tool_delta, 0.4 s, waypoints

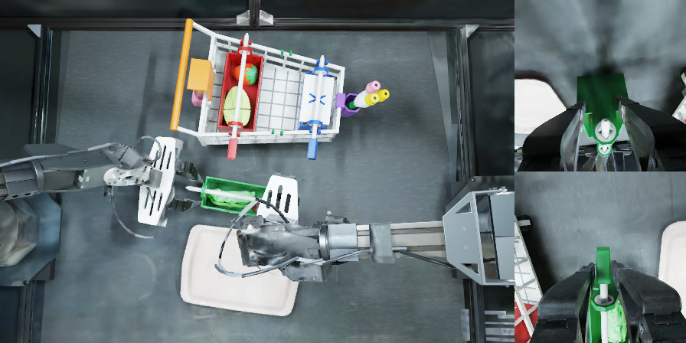R 63 785 43, 31 91 29, -16 35 -92, 15. L -108 811 73, 46 88 -8, 18 0 98, 31. Camera 862, 1 99 14, 100 -1 0

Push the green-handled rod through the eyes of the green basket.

R499499500500500500513 L503499488500500500518
